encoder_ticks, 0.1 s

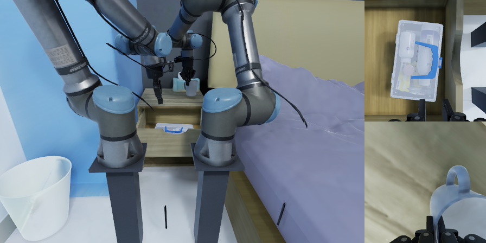R joints -74 -120 -84 -65 86 -24, 694 -126 104, 6 -6 -100, 64 -76 9, 7. L joints 50 -109 142 -129 -96 49, 311 43 101, 0 -17 -98, -100 -1 0, 24. Camera -563 -1 375, 91 -7 -40, -6 -100 3
1206,679,1094,1308,3021,1774,7,2617,805,3662,584,957,2608,24

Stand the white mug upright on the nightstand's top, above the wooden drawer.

1207,671,1085,1323,3018,1775,32,2617,805,3662,584,957,2608,24
